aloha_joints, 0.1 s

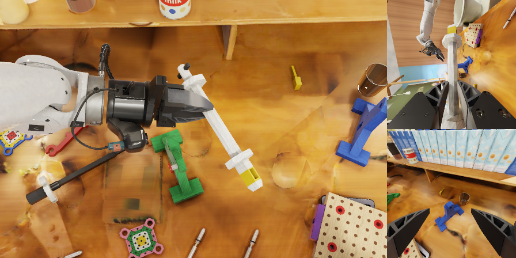R joints 42 40 -26 -119 43 49 46, 357 -416 238, 74 31 -60, 37 -93 -3, 89. L joints 136 54 -103 -110 17 -30 48, 363 9 271, 1 -97 -26, 1 26 -97, 21. Camera 94 39 784, 42 -1 -91, -4 -100 0
[2.375, 0.948, -1.805, -1.928, 0.289, -0.523, 0.843, 0.24, 0.737, 0.703, -0.459, -2.070, 0.748, 0.858, 0.810, 0.99]

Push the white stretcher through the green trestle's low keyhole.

[2.372, 0.948, -1.807, -1.932, 0.289, -0.528, 0.843, 0.00, 0.737, 0.703, -0.459, -2.070, 0.748, 0.858, 0.810, 0.99]
